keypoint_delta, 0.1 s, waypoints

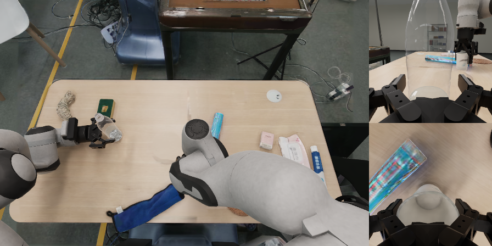R 34 848 211, 0 100 0, -86 0 -51, 85. L -311 808 322, 99 -1 15, 15 -2 -99, 85. Camera 891, 0 91 40, 100 0 0

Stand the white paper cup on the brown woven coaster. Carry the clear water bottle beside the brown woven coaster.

R500501500500500499499498501 L504503501502507502495502510
